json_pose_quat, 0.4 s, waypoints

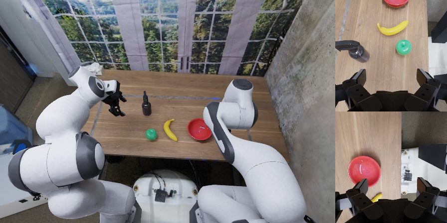R 336 -258 317, 3 -2 -100, -100 1 -3, 85. L 465 249 274, 8 -49 -87, -100 -8 -4, 85. Camera -151 2 1151, 57 1 -82, 3 -100 2
{"right": {"position": [0.336, -0.258, 0.317], "rotation": [0.002, -0.703, 0.711, -0.017], "gripper": 0.085}, "left": {"position": [0.465, 0.249, 0.274], "rotation": [0.157, 0.706, -0.661, 0.202], "gripper": 0.085}}

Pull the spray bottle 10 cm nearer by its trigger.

{"left": {"position": [0.523, 0.246, 0.244], "rotation": [0.224, 0.689, -0.631, 0.278]}}
